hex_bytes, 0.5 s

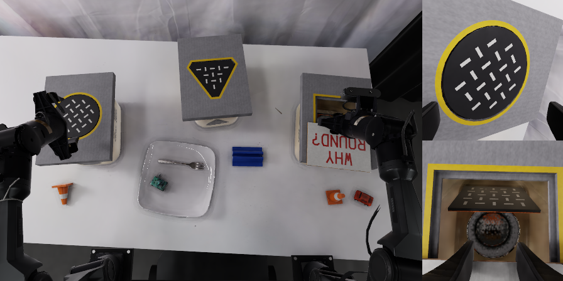R 356 688 256, 5 90 42, 99 0 -12, 40. L -383 631 242, -12 84 53, -21 -54 81, 99. Camera 859, -1 96 29, 100 1 0

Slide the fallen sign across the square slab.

7878027C980C8128019A580080080080080080000D
